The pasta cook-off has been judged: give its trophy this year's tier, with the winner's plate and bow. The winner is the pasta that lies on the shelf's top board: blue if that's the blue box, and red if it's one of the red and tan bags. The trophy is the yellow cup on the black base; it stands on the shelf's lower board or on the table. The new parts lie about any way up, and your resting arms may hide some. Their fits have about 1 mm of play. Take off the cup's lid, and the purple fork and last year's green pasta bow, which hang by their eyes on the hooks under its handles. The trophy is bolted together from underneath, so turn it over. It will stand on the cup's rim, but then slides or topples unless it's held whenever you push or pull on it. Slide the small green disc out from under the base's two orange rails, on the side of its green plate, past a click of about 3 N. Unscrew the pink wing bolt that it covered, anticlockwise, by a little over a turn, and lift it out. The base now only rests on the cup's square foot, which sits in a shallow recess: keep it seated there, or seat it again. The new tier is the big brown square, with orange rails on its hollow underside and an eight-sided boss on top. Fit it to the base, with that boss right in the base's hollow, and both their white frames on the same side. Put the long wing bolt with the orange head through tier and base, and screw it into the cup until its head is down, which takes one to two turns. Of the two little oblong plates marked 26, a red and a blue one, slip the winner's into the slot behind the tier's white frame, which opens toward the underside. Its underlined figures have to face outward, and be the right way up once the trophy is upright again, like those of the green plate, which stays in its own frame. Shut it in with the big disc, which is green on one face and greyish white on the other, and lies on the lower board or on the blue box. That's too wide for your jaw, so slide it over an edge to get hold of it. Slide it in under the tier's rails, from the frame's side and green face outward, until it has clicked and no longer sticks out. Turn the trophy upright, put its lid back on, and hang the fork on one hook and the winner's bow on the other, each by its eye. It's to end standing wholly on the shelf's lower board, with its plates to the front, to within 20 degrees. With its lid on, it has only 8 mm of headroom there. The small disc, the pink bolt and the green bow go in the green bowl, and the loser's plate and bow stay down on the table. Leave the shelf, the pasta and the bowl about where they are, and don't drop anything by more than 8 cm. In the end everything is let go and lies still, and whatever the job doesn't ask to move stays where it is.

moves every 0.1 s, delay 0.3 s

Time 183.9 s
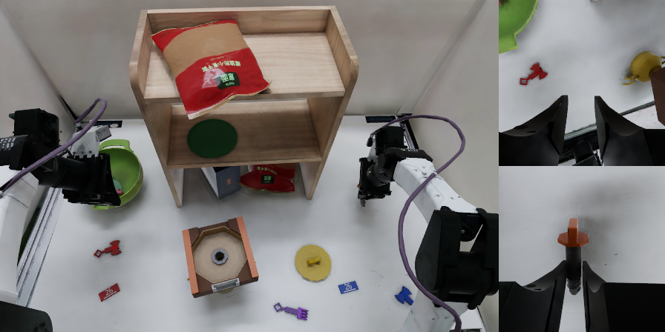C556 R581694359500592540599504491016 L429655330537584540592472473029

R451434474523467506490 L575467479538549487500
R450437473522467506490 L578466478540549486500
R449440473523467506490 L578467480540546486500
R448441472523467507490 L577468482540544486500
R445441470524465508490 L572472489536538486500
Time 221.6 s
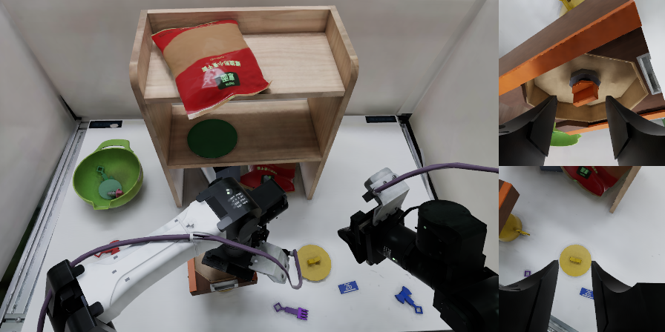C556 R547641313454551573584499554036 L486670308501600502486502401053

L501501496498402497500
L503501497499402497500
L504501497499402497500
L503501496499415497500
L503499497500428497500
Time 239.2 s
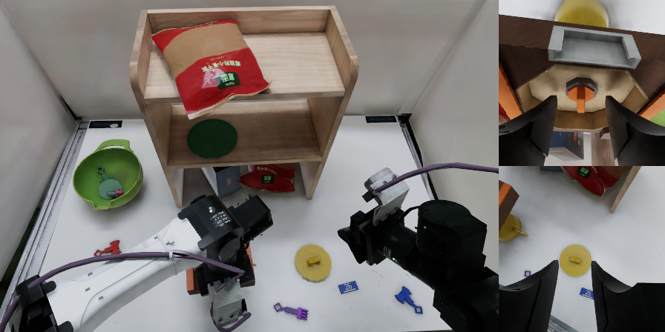C556 R547641313454551573584499554036 L485673306500600501406501465053

L503506502497410499500
L501506500497406499500
L500504499497404499500
L502502498498404499500
L504503498498404498500
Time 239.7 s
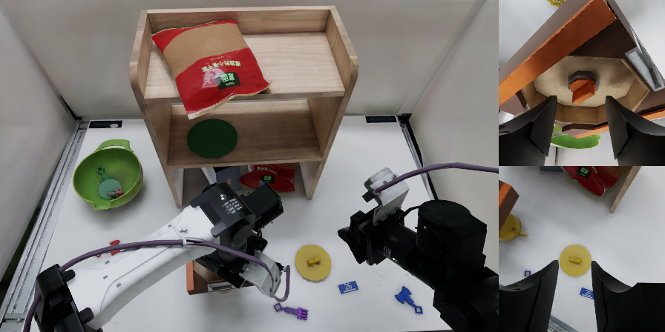C556 R547641313454551573584499554036 L485672307501600502467502406053

L505504498498404498500
L506504498498404498500
L507504500498405498500
L508504500499405498500
L508504499499418498500
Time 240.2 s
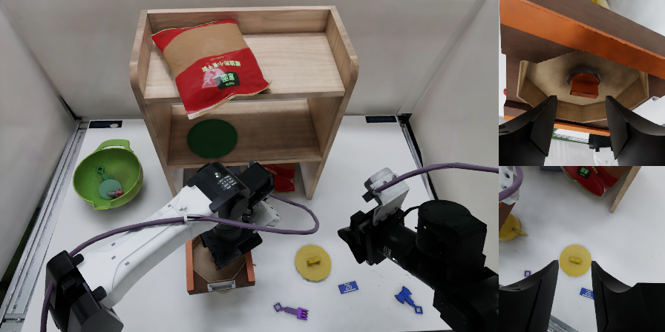C556 R547641313454551573584499554036 L483671307501600501571500430053

L508503498500430498500
L510500500501454497500
L509500502501472497500
L508502504501486498500
L507503504501493498500
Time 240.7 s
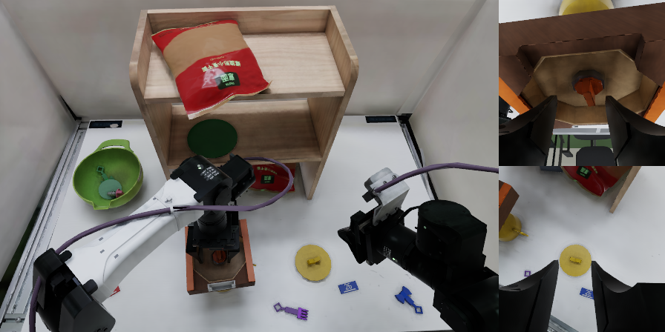C556 R547641313454551573584499554036 L483672305499600499599501515053

L506503503501497498500
L506503503
L505503503
L503502502
L502502501
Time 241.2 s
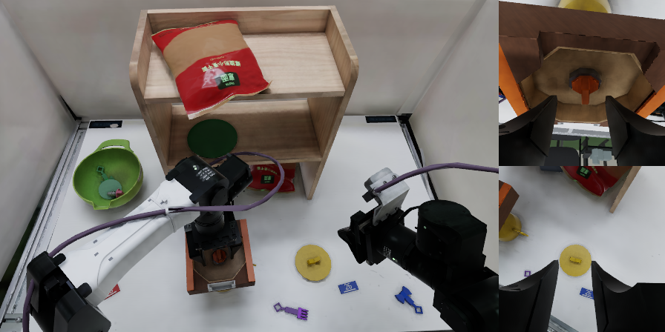C556 R547641313454551573584499554036 L484672306500600500596500528053

hold
hold
L500501499500500500460
L500501499500500501460
L500501499500500501460
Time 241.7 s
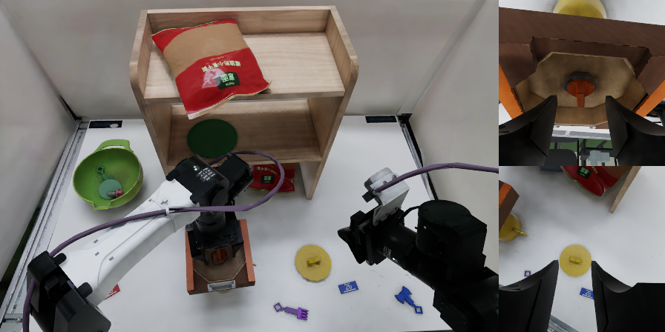C556 R547641313454551573584499554036 L485672306501600501596499528053

L500499500500500500484
L500499499500500500490
L500499499500500500493
L500499500500500500493
L500499499500500500493
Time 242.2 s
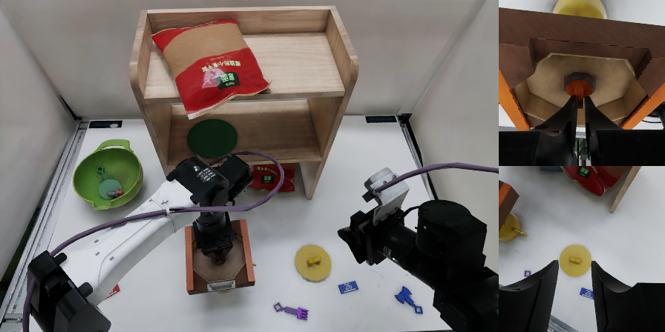C556 R547641313454551573584499554036 L485672306501600501596499528007

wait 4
L500501500
L500502501
L500502501500510500493
L500502500500520501493
L501502500500539501493
L501502502500554501493
L502502503501565502493
L501502503501570502493
L501502503501573502493
L502502504501575502493
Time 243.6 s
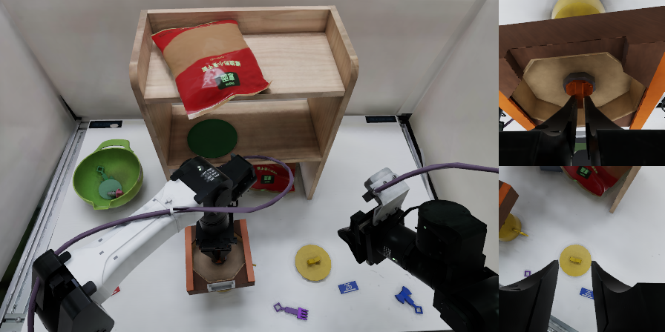C556 R547641313454551573584499554036 L485672306501600501600499491008

L502503504501575502493
L502503504500575502493
L503503504500575502493
L503503503500576502493
L502503503500566502493
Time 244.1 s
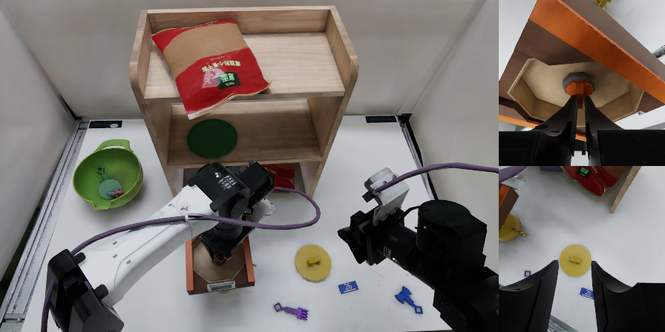C556 R547641313454551573584499554036 L485672306501600502561501421008

L500503502500556501493
L500503503500538501493
L500503503500524500493
L502502504500514500493
L502503503500509500493
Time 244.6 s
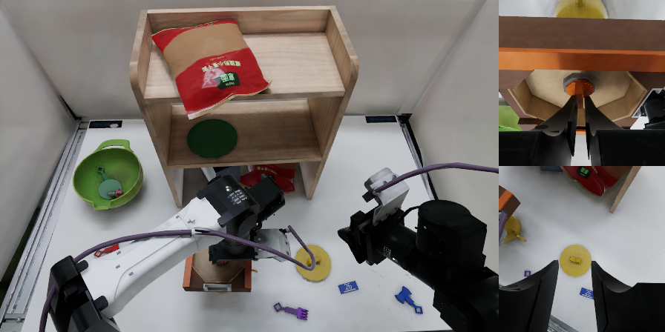C556 R547641313454551573584499554036 L485672306500600501499501400008

L502502503501506499493
L502502503501505499493
L502502503501503499493
L502502502
L502502502
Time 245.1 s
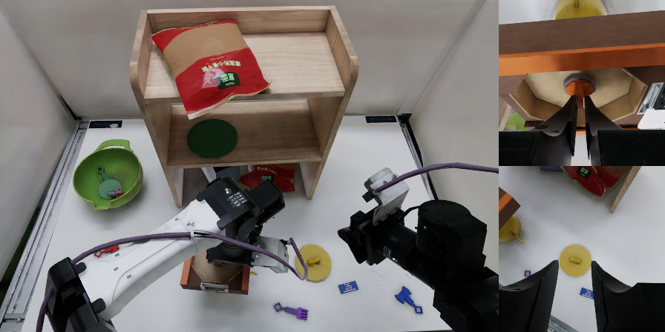C556 R547641313454551573584499554036 L485672306500600500484500401008

L502502502
L502502502
L503502502
L502502502
L502502502500500500540
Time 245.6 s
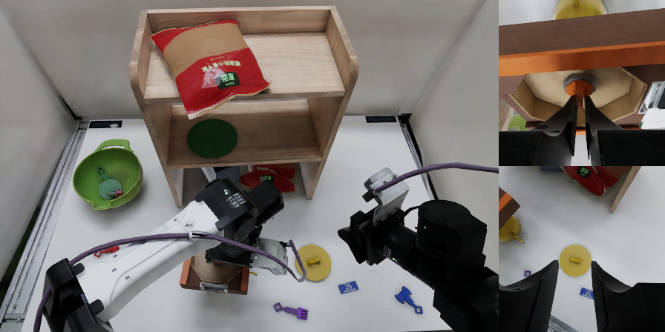C556 R547641313454551573584499554036 L485672306500600501482501402007

L502502502500500500540
L502502501500500500540
L497500498498499502520
L494500496497499503516
L494500495497499503509
L496499495498500503500
L496497496
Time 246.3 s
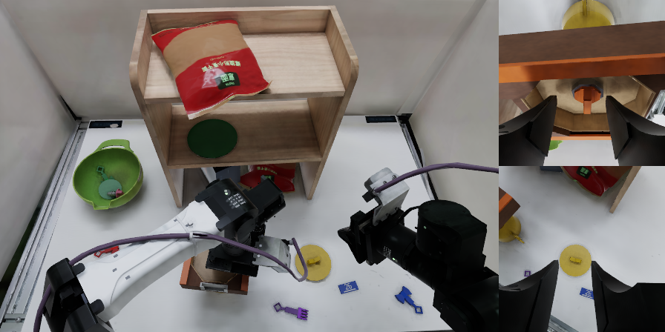C556 R547641313454551573584499554036 L487673308503600503482504402063

L497497497
L499490500
L501482501
L502473502502499497500
L501469501503500496500
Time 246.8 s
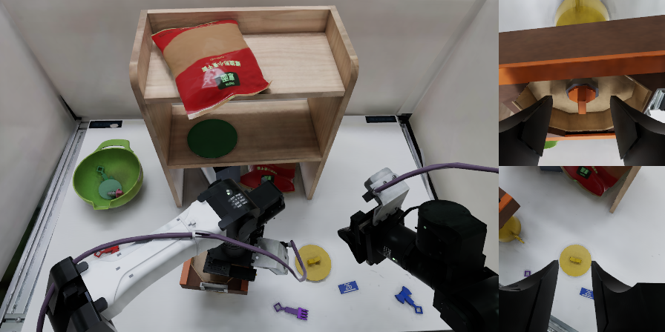C556 R547641313454551573584499554036 L485674306500600500482500402063

L493464498504494495500
L487459496505489494500
L471460494506474493500
L456461493507461492500
L443471493508449492500
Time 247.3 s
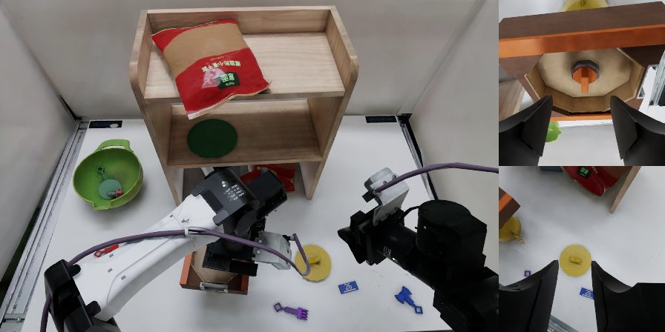C556 R547641313454551573584499554036 L486665307502600502483503401063

L438484490506442493500
L439501490505440494500
L443510493505439494500
L447519496507439493500
L450522499509439492500
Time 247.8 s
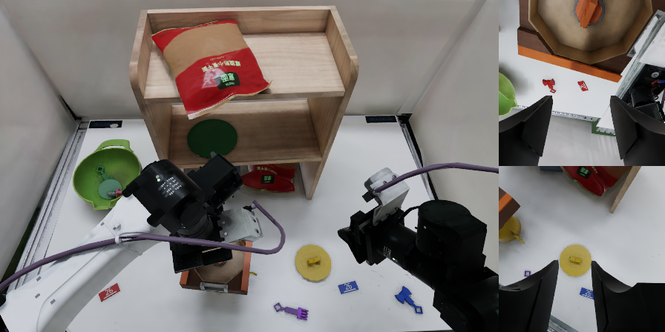C556 R547641313454551573584499554036 L466655302505599511537508407063

L451530501511439492500
L451535503512439493500
L450544505512439493500
L449549507512440494500
L450556508513442494500
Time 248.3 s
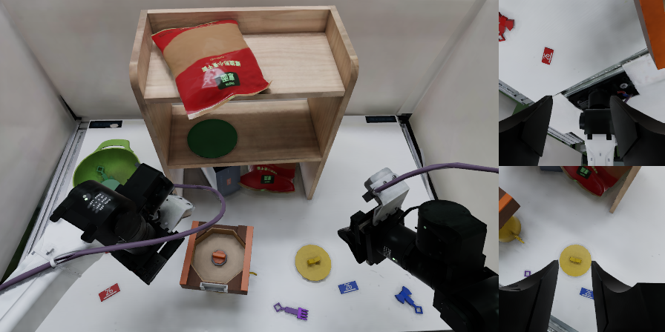C556 R547641313454551573584499554036 L443665296499599515590508457063

L452559510514445495500
L459558513514453497500
L465554516513460498500
L473543520513470499500
L477536520512477500500
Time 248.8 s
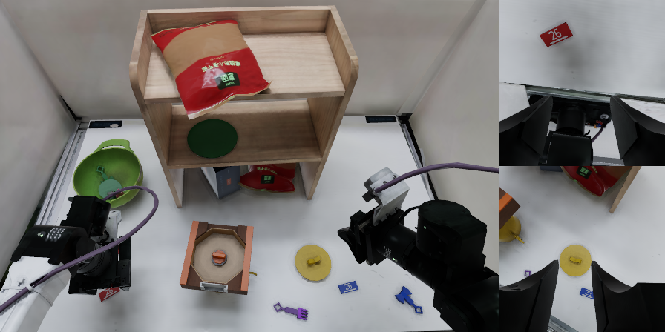C556 R547641313454551573584499554036 L423687291491599514596504528063

L485522519511486501500
L491512517509492501500
L495504515508496501500
L496502512507497501500
L497502509505497501500
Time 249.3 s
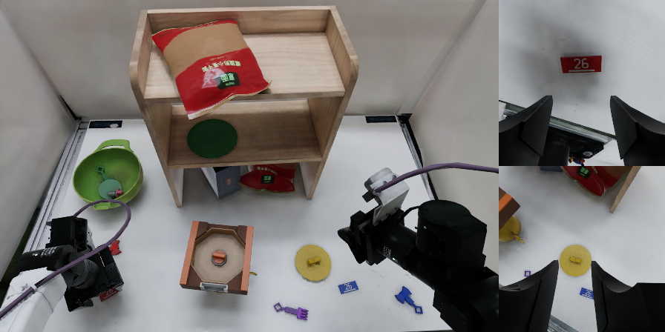C556 R547641313454551573584499554036 L416700292488598517585501553063

L497502507504497501500
L498502505503497501500
L498502503502498501500
L498501501
hold
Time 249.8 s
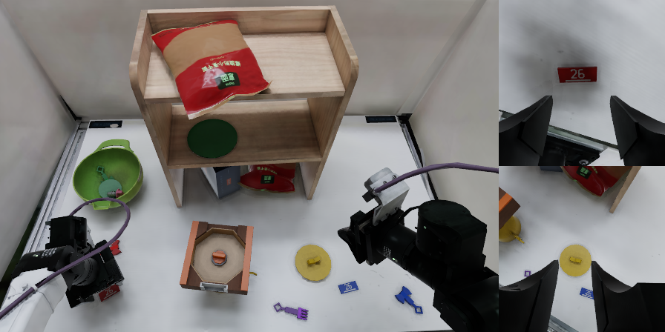C556 R547641313454551573584499554036 L415700295487597521584499554063

hold
hold
hold
hold
hold
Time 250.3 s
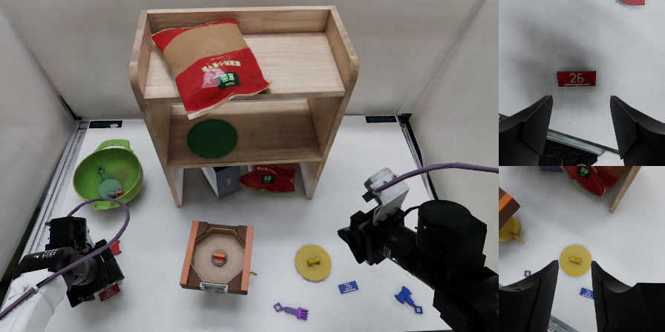C556 R547641313454551573584499554036 L415701295487597522583499555063

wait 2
L499500499
L498499498
L498499498
L499499498
L499507499
L499513500
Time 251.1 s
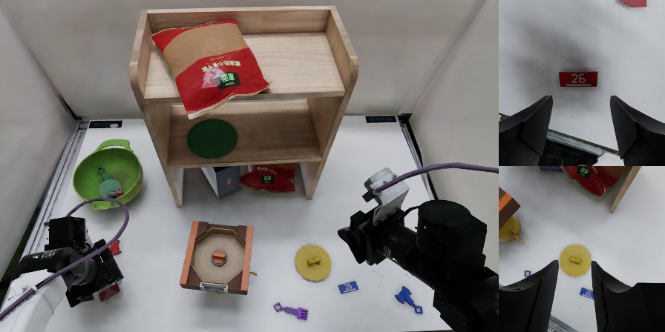C556 R547641313454551573584499554036 L414700295486596522583499556063

L499518501
L499517504
L498514506
L498511507
L498510507
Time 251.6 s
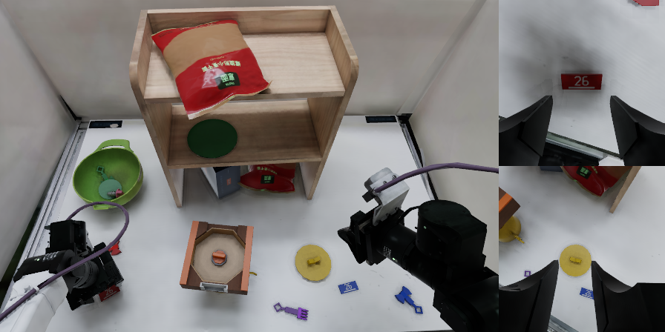C556 R547641313454551573584499554036 L414704294486597520582500557063

L499508505
L499509504
L499509504
L499509503
L500507503
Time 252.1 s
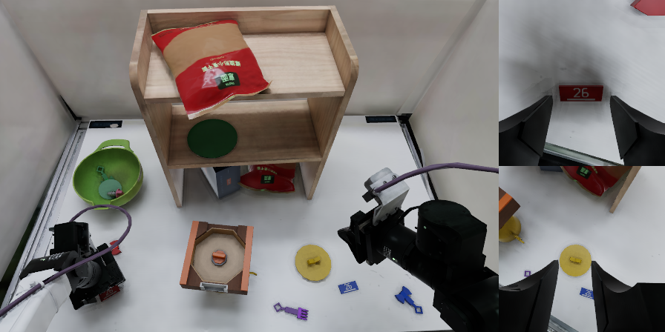C556 R547641313454551573584499554036 L414707295486597521582499557063

L500504503
L500503503
L500503503
L500503503
L500503503
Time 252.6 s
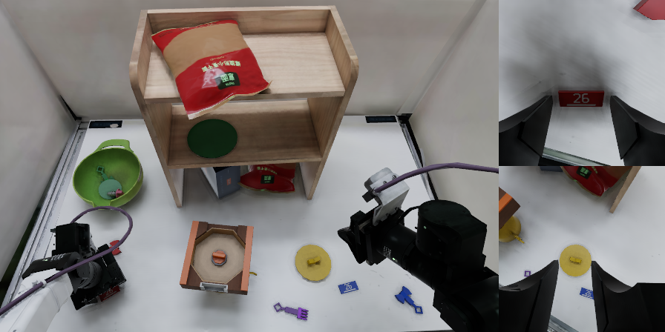C556 R547641313454551573584499554036 L413709295486597521582500557063

L500503503
L500503503
L500503503
L500503503
L500503503
L500503503
L500503503
L500503503501502500460
L500503503501502500460
L500503502501502500460
L500503501500502500460
L501503501500501500460
L500503501500501500460
L501503501
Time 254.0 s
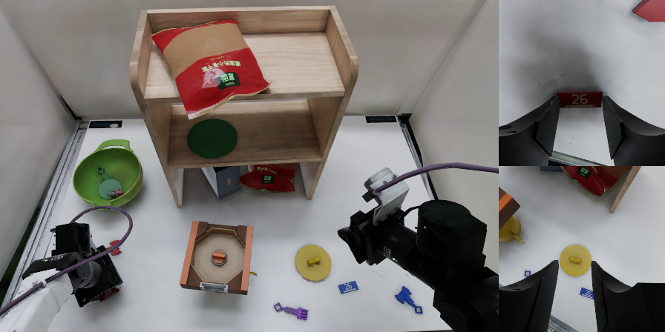C556 R547641313454551573584499554036 L413709296486596522583499556047

L501503501
L500503501
L500503501
L501503501
L501503501
L501503501
L501503501
L501503501
L501503501
L500503501
L501503501
L501503501
R485502503492506506484 L501496501
R469504506485512511484 L500490501
R447505507478519516488 L501478501
R436505508474527518500 L501467500500500499490
R433507505476533518500 L510452502503498493490
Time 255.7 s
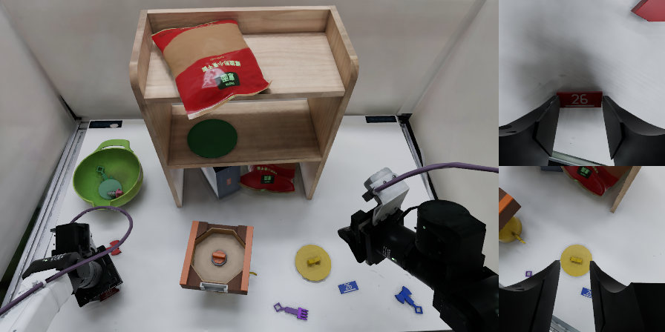C556 R544641313453552572585504553021 L413709296486596522583500556047

R435506501479538518500 L518443504505495488490
R444501496486537517500 L536439504505490478490
R450498496491535516500 L551437504503487469490
R463498497495531513500 L565437506500484462490
R472498498497526511500 L574437507498483458490
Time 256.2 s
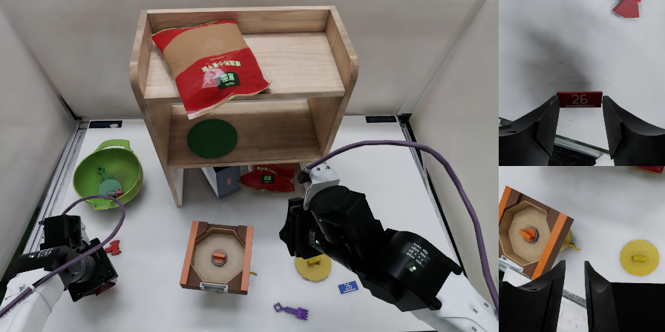C556 R513646311458566563591531528020 L415695298490596527582492557047

R488497502499520507500 L580438508494483456490
R500495505501514504500 L583439508490483454490
R507495506501510502500 L583439509484483454490
R508495506502507500500 L584439510481484454490
R507496505501506499500 L584440511476485454490
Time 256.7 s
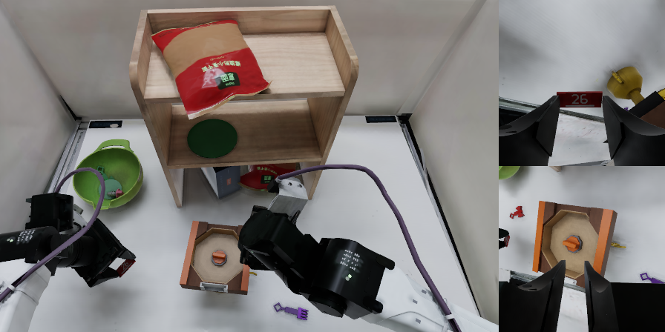C556 R499648307465565567590543505020 L436676304524592531561461569047

R507496504501505499500 L584441512473486454490
R506497503501504499500 L578447514470487458490
R504499502 L573451517470489461490
R503501501 L560460518474492468490
L549466518478494473490
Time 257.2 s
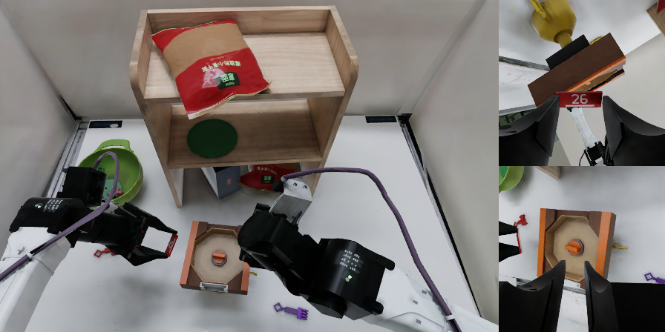C556 R500646308468564570590544501020 L463661311561577517529459586047

L532471512486496480490
L521473507492498486490
L513474501497499490490
L510476499498501492490
L509478497499501493490
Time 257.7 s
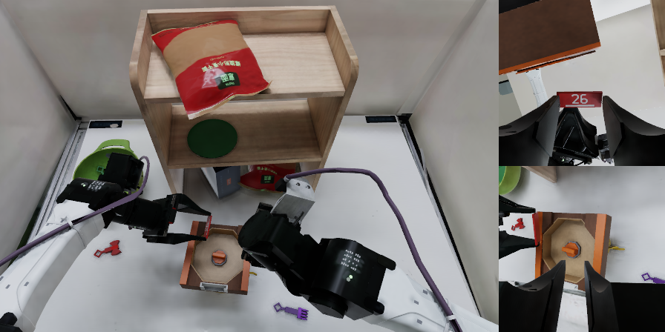C556 R501646309470564570590543500020 L478658317577563506513476596047

L508479497499502493490
L507482496499502494490
L504488496499501496490
L502495496
L500499497
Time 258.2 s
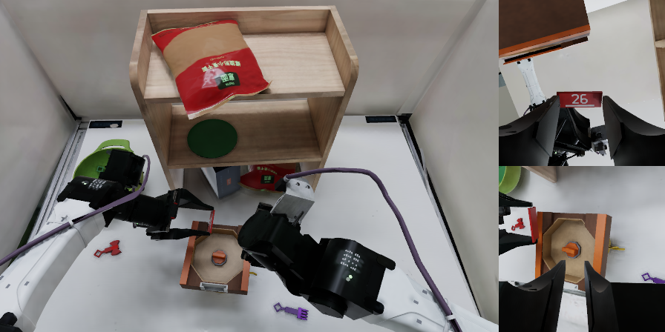C556 R501646309470565570590543500020 L480653318581559506511475596047

L499500497
L499500498
hold
hold
hold
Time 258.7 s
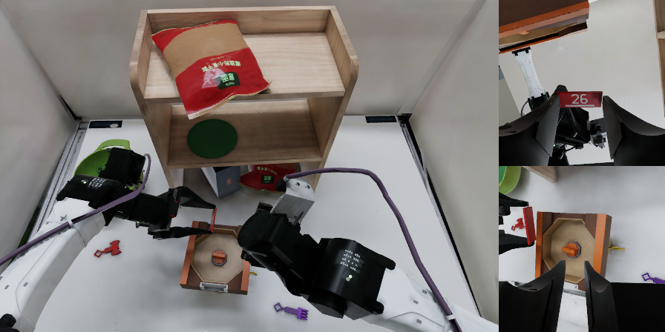C556 R501646309470565570590543500020 L481652317582557504511477597047

hold
hold
L499502501
L499502501
R489498504500500499500 L499502501
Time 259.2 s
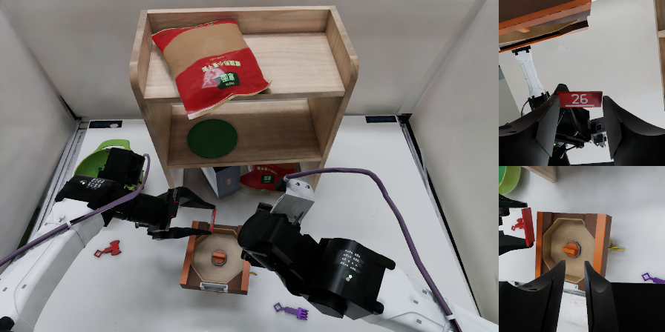C556 R501646309470565570590543500020 L481651317582557505511476596047

R479496508500500498500 L499502501
R471495511500500497500 L500502501
R470498511499501495500 L500502501
R475500509499501494500 L500502501
R480499506499502494500 L500502501
R487500503500502494500 L500502501
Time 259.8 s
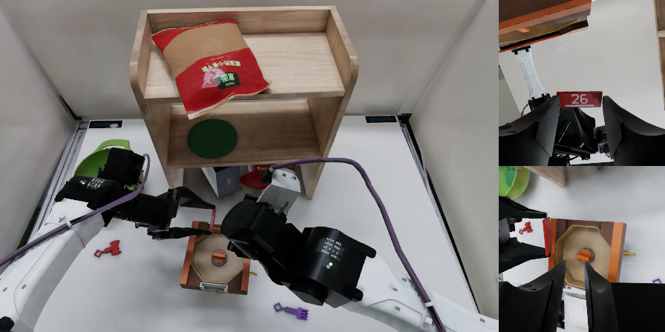C556 R492644313470564570590543500020 L481651317582557505511476596047

R493503504500502495500 L500502501
R497506504500502495500 L500502500
R500508505500502496500 L500502501
R501506503500502496500
R502506503500501497500
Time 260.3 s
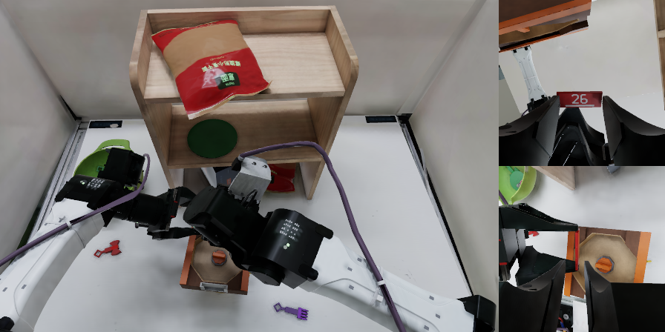C556 R484643316471566570592540500020 L481651317582557505511476596047

R502506504
R502507506
R502508508
R501509507
R501508505
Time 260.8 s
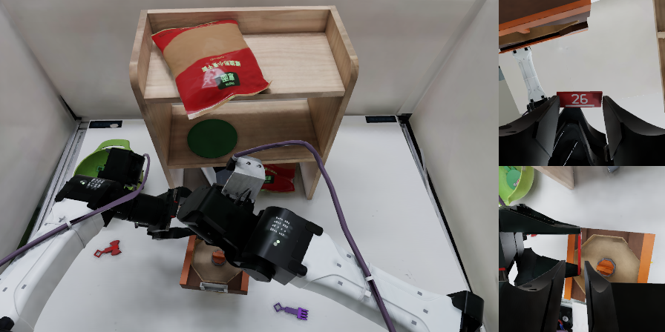C556 R483645317472567569592539499020 L481651317582557505511476596047

R501507502
R502507501
R502507501
R502507501
R502507501
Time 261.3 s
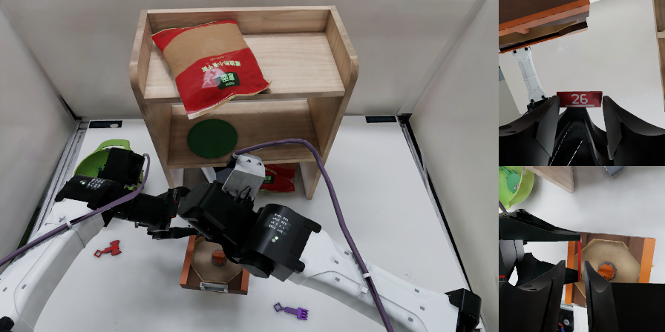C556 R483645318473566570592539499020 L481651317582557505511476596047

R502507501
R502506500
R502503501
hold
hold
hold
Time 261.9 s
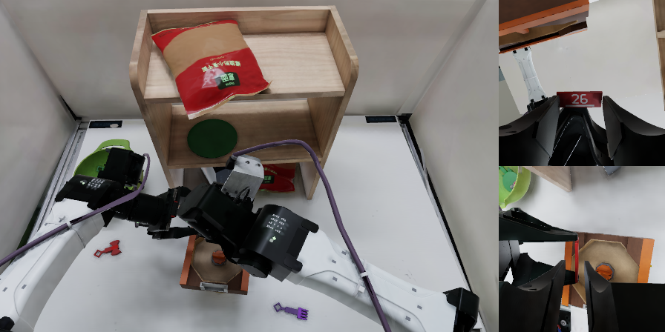C556 R483647318474567570593537499020 L481651317582557505511476596047

hold
hold
R500499500501501500480
R500499500501501500480
R500499500501500500488
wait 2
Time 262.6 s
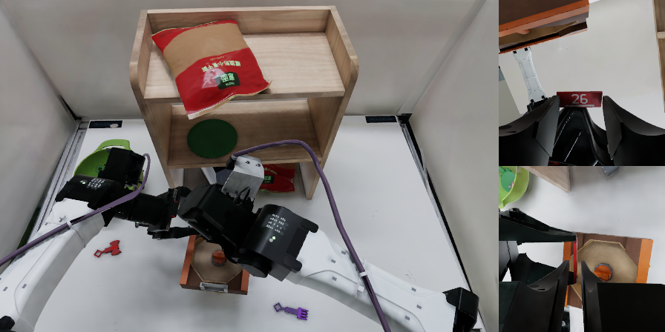C556 R483647319475567570593537499002 L481651317582557505511476596047

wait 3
R499498499
R499498499
R499498499
R500498500
R500498500
R500498500
R500497500
R500497500
R500497500
R500497500
R500497500
R500498500 L500499499499501499516
R500498500 L500499499499501499516
R500498500 L500499499499500499515
R502499499
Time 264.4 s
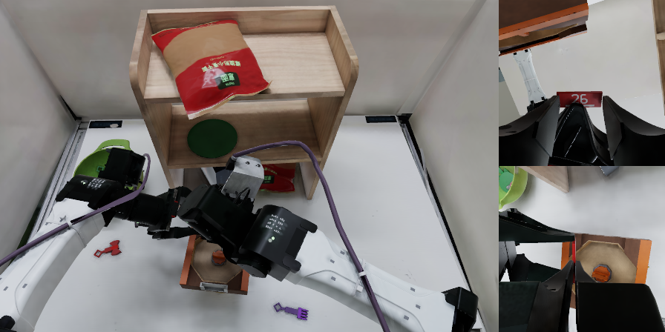C556 R483648319475567570593536499002 L481652317581558505511476596047

R503501498
R503501497
R502501497
R502501497 L489493500
R502501497 L479485500
R502501497 L470481503506498503500
R502500498 L464478509512495505500
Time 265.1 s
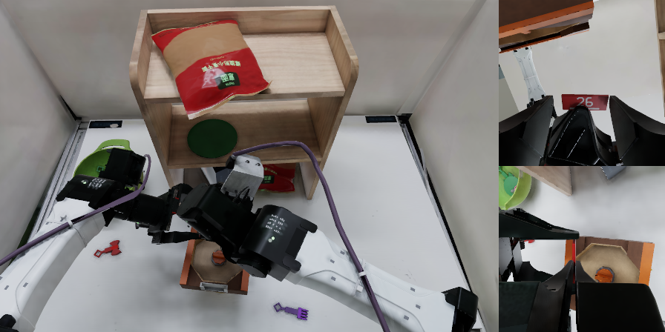C556 R483647320474565571593538499002 L481652317582557504511477597062

R499495490502487497499 L461484518523491509500
R497490482505473495499 L459490524532486514500
R494491471508457492499 L458493530539482518500
R490491466511447492499 L458498535541480520500
R484497463513440491499 L462500538536481518500
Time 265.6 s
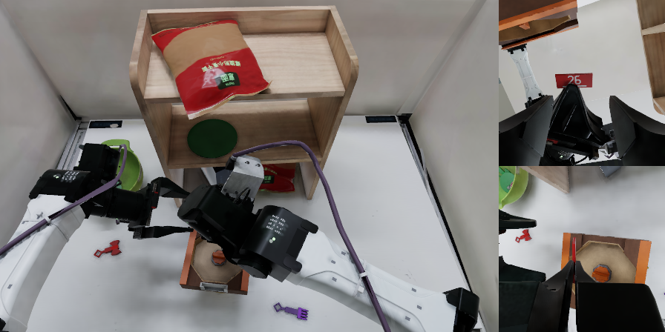C556 R484647318472567569594534505002 L469647320579559517504467594062

R480503462514436490499 L465500540532482516500
R478512462514434490499 L474498533523487512500
R478517461515433490499 L482496525516490509500
R480521462514435491499 L487493519511493506500
R483521464514438493499 L490495514508494505500
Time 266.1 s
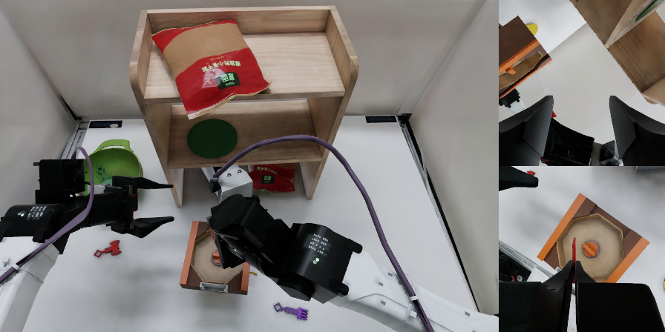C556 R485646304442566548575520563002 L458648326563558551498436577062

R485520470511447496499 L491496511506495504500
R486523475509455497499 L491496510506495504500
R488526483506468499499 L492496508505496503500
R489528489503479500499 L494497505503497502500
R490524494501487501499 L497499503
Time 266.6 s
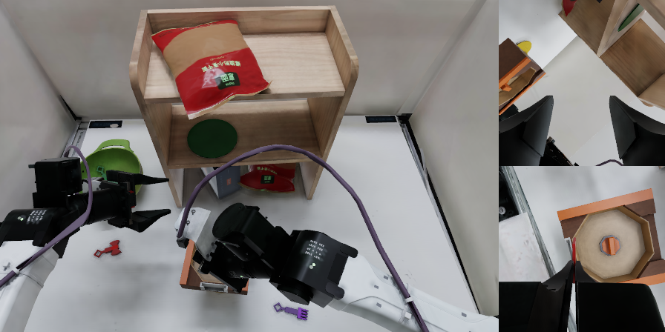C556 R482653292430570514523503597002 L456647330560557557498431572062

R489514497500492502499
R487505499500494504499
R488503499500495503498
R489504499499495503499
R490505499499496502499
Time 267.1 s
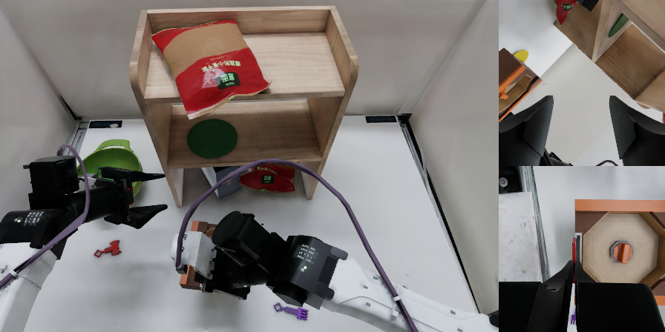C556 R483660289430572506508500600002 L455646331557556560497428570062

R491505499499496502499
R493506500
R496506500
R499504500
R501502500
